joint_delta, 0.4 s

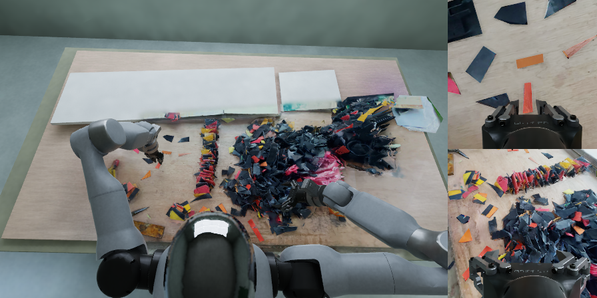R joints -77 -19 5 124 58 -9 -24, 315 -255 168, 26 52 -82, 90 -43 1, 101. L joints 143 67 -39 -73 -136 34 10, 517 316 21, 1 0 -100, -34 -94 0, 31. Camera -15 -10 1230, 46 -1 -89, 2 -100 2

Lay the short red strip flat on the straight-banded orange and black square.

R500500500500500500500501 L508537548509466472530501
